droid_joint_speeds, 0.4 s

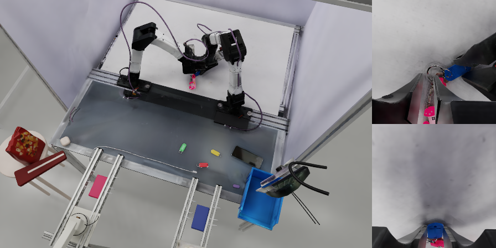R joints 39 112 69 -50 -11 81, 205 -49 13, -16 12 -98, -67 -75 2, 21. L joints -73 106 65 -46 -38 -92, 171 8 36, 61 13 -78, 32 -94 9, 15. Camera -797 -288 1351, 42 14 -89, 30 -95 -1

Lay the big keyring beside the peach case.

[0.00, 0.00, 0.00, 0.00, 0.00, 0.00, 1.00, 0.00, 0.01, -0.01, 0.03, 0.00, 0.00, 0.81]
